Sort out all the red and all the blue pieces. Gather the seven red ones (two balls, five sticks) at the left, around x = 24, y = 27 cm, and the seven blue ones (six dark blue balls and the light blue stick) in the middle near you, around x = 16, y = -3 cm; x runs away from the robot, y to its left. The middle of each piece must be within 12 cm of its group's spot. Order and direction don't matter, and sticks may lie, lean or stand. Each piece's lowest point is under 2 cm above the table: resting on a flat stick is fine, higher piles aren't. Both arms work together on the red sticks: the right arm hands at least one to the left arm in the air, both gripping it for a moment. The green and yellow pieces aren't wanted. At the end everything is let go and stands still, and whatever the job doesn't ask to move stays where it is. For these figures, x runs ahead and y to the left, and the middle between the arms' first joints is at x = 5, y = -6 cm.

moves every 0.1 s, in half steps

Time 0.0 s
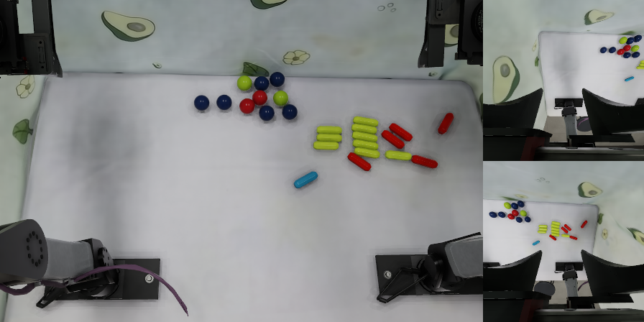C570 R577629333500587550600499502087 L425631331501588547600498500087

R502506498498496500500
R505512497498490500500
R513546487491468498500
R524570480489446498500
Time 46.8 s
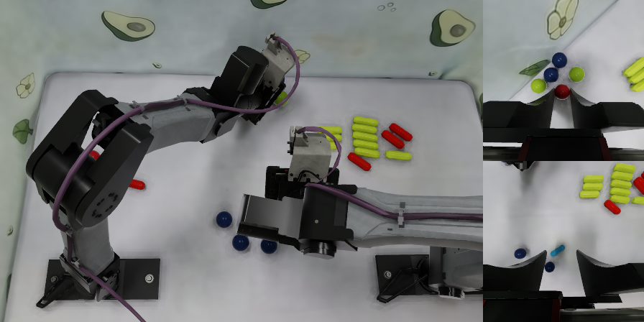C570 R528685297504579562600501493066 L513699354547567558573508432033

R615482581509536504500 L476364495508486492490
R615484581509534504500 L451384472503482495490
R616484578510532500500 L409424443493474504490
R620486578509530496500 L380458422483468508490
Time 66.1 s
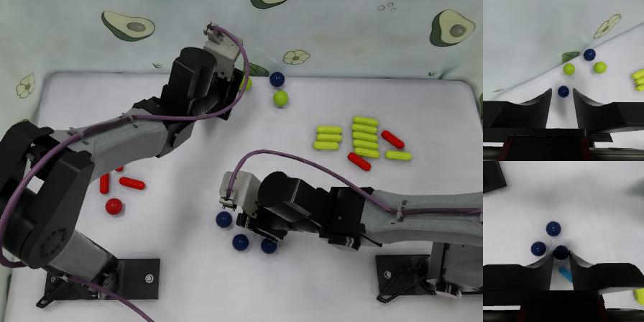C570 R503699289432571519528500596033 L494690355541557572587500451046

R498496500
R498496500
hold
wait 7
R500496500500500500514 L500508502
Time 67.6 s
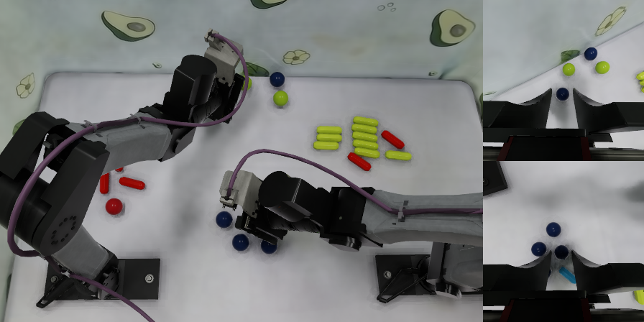C570 R503698289432571520528500596044 L494696355542555572587500450046

R488480503500500502500 L496552493495498503500
R487468505 L500522498
R481452506501500506500 L500508500
R479442507502500508500
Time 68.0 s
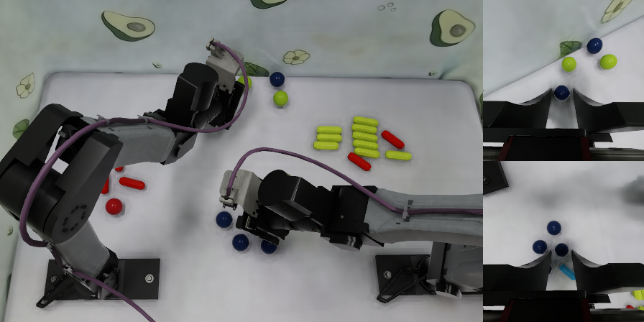C570 R504696289433572519528500596044 L494700355542556572587500450046

R479440507502500508500
R483444506502500508500
R485448505501500506500
R487454507
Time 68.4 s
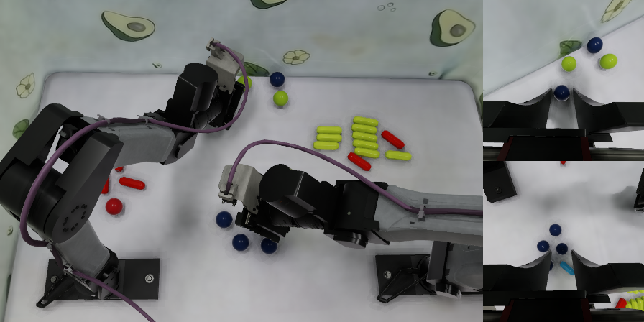C570 R504690289433571519528500596044 L494701354542556571587500450046

R489456507
R517476511498502500500 L498500500500500500460
R542492515494504493500 L498500502500500500460
R569494534492508490500 L498500500500500500467
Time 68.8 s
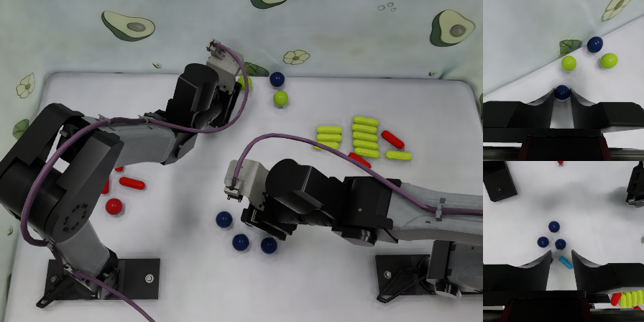C570 R508687290435573520530501595044 L494701354542556571586500450033

R591498551493512485500 L500500502500500500467
R604492561493514487487 L504470509505500497467
R605488565493512487487 L510442518511500493490
R606486568495512487492 L511406514511500493490
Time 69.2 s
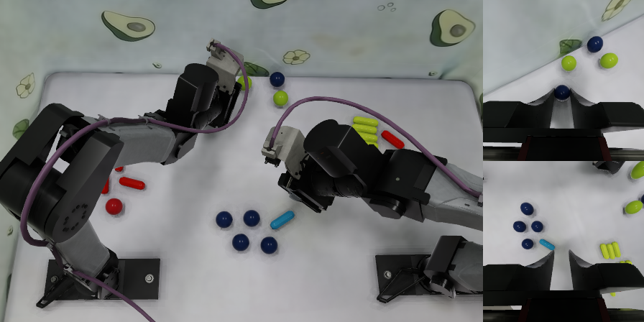C570 R524685300443579524542502591032 L494701354541557571586500450033

R602482571495510489500 L513370511511500493490
R598480572496508491500 L530356489507506494490
R597476576498506492500 L546360467503510495490
R599480576498506490500 L564398418491518504490
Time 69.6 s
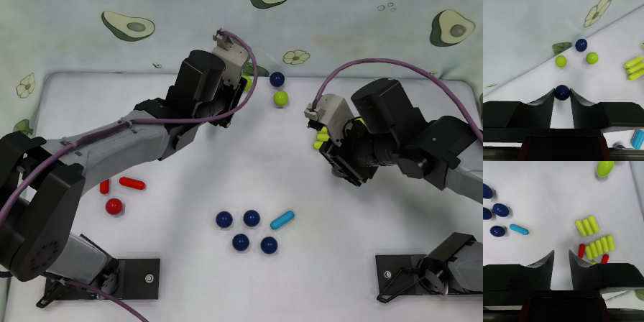C570 R545685311456586526554502584032 L496690348541563566585500447033

R602486578497506488500 L573426387482522510490
R603494577495506489500 L581456367475526516490
R607500576491504488500 L582474363472524521490
R602502571493504487500 L581480369476522520490
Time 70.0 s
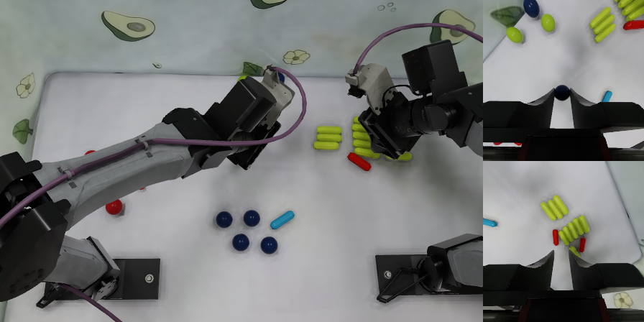C570 R567684324467591527565501576032 L507688319539583540572500431033

R595502569495504487500 L581488377478520519490
R571504552495500489500 L555522410483512514490
R554508539496498491500 L535546439488504511490
R531528518495496495500 L517556474495498505490
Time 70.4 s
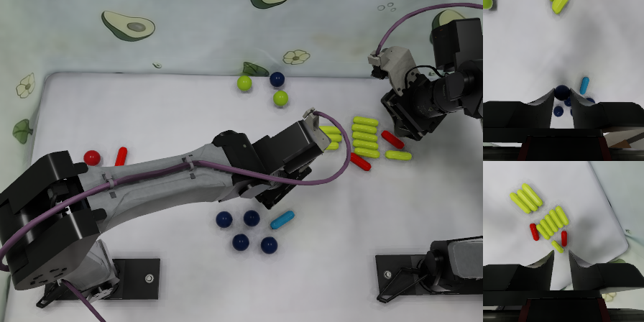C570 R578686331473593525567499574032 L516694303533590527564499423033

R519546504493496497500 L506560492
R510544498494496499500 L495544497
R508544488489498498500 L491526498
R506530492492500500500 L496508501
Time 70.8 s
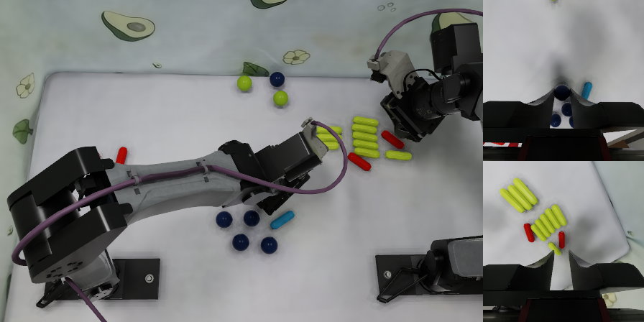C570 R579689332474593526567498575032 L516701302532591526565499424033

R507522494494500499500
R507520494492500500500
R507520494492500500500
R505518495492500500500
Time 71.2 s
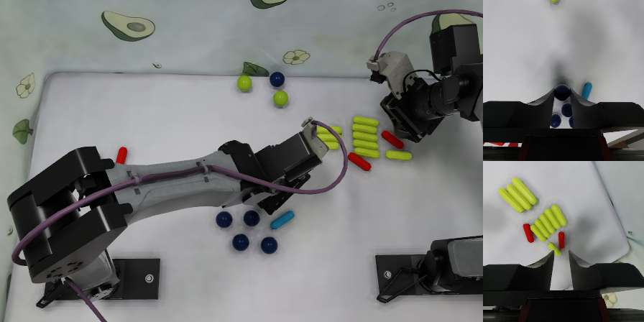C570 R579690332474593525567498574032 L516701302532591527566499425033

R505518495492500500500
R505514495
R503508497
R502504498
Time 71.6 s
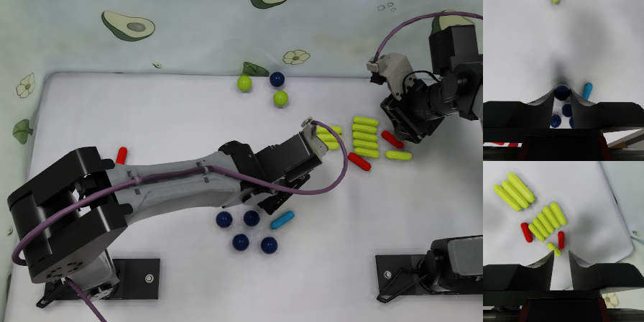C570 R580692332475594523567500574032 L516701302532591528566500425033

hold
hold
hold
R497510497 L500498500500500500520
R497520497 L500496500500500500520
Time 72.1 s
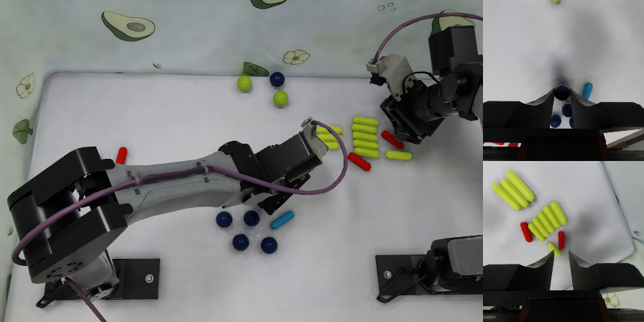C570 R580693331475594522567500575032 L516701302532591528566500425042

R498544498 L500496500500500500518
R496564499500502502500 L502496502
R497558495 L509476504501500496500
R496542493 L518454508504500489500
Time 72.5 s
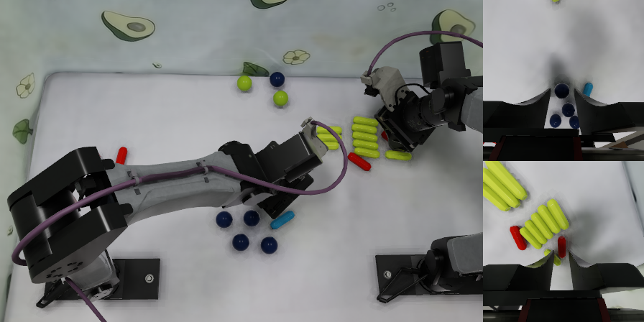C570 R580702331475594522567501575032 L516701302531591527566500425052

R496516501500502502468 L519438510506500488500
R497506503502502502468 L523422511505500487500
R497500503502500502484 L525410513507500484500
R497500503502500502484 L525408513508500482500
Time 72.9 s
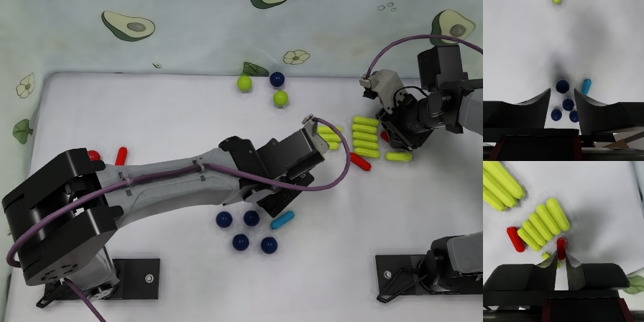C570 R580704330475594522567501575017 L515696302531591527566500425052

R497500503502500502484 L521412510507500484500
R497500503 L518414508505500487500
R497462513507500503490 L512430506507500486500
R495424524513500503490 L504444501507502486500
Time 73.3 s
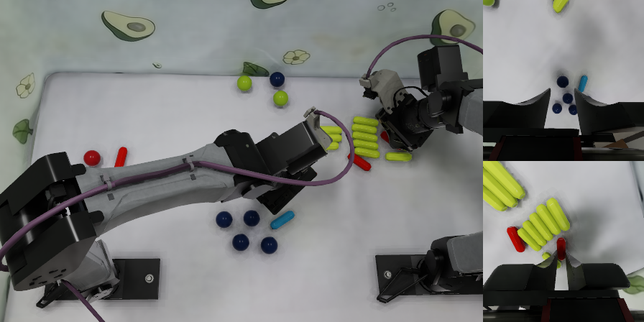C570 R580703329475595520567502575017 L516690302532591528566500425052

R484390518512502506490 L503442495517502476500
R471362525513502511490 L500442492525504468500
R428386500495508524490 L492436483535506457518
R388420476475512536490 L487432480542506450518
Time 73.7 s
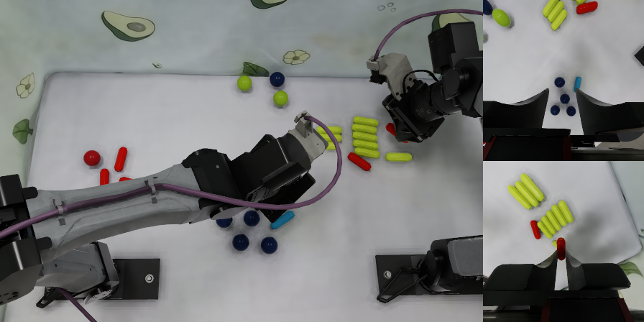C570 R576688327470594516568509573017 L517683300550578538563497423064

R347440450460516550490 L479432478545508447510
R329444440454520560490 L477434479547508446500
R321452425447524565490 L474446485545506455500
R319456414442526569490 L475456487541504462500
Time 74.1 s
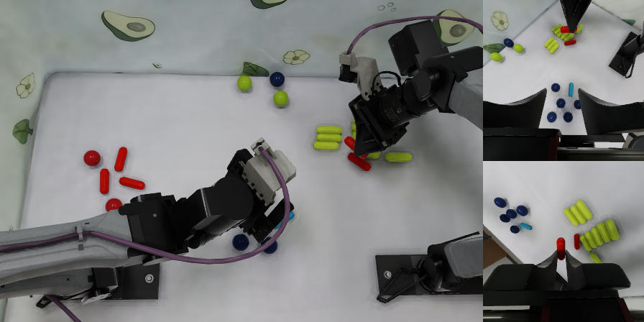C570 R551683318447585499565541564017 L515674295574546550558495419069

R322460411440526569490 L481472498529502475500
R330462401433522566490 L488482503521500485500
R366458413440518552490 L505496513513500495500
R401456424446516541490 L517504519510500500500
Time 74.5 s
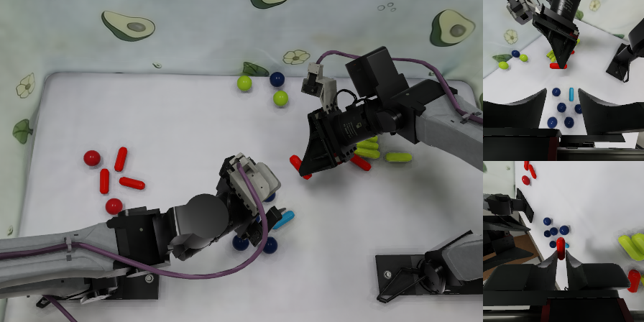C570 R526682307422562488551572547017 L515672295578533554558497418069

R443462449458512524490 L516508517507500505500
R472466465470508513490 L509506512505502505500
R486470483485504507490 L505490511
R489474488495500507490 L504484509
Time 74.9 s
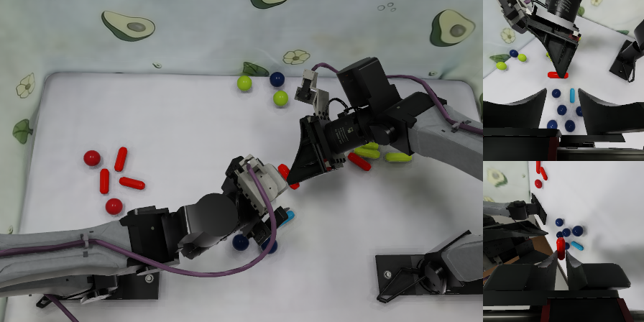C570 R522680303418555484549581532017 L517675296577535554558499418069

R492478490499498506490 L504484507
R492478490501498506490 L503486505
R494482493 L503486505
R497490497 L503486505
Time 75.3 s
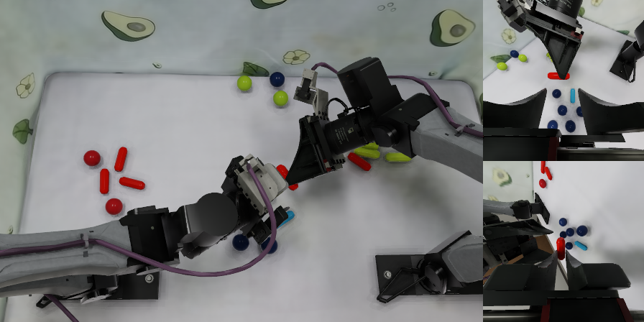C570 R521677302417553484547582532017 L517675296577534554558500418069

L503486505
L505486503
L504486501
L506486499
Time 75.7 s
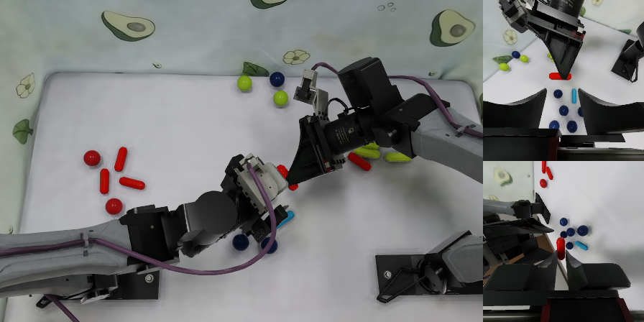C570 R520677302417553483546583532017 L516675297577534554557501418069

L504486501
L504486501
L504488501
L504488501
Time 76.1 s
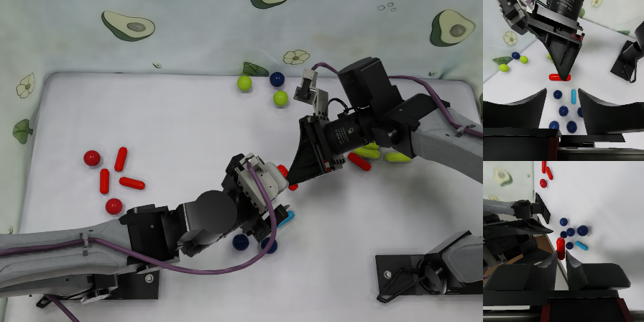C570 R520677302417553483546583532017 L517674297577534554557501418069

L502492500
L500496500
hold
hold
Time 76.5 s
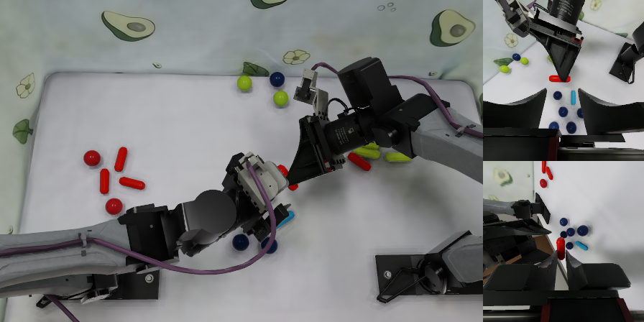C570 R520677302417553483546583532017 L517673297578533554557500418069

hold
L497502505
L494502510498502502500
L501508514
L512512516498504502500
L529520520498504502500
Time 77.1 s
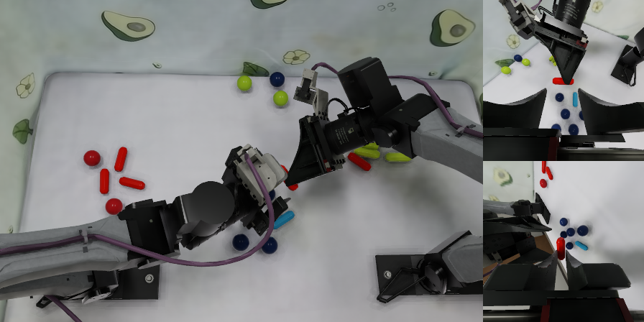C570 R520677302417553483546583532017 L518673300578532554558499418069

L543532525497504505500
L535532519497504507500
L523528511497504507500
L511516504
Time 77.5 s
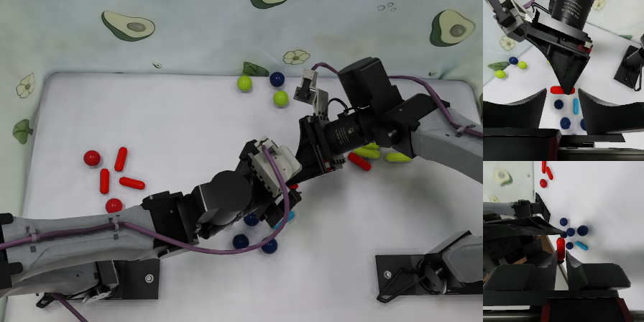C570 R520677302417553483546583532017 L523676303578533553557499418069

L507512503
L502506502
L502500502502502502500
hold
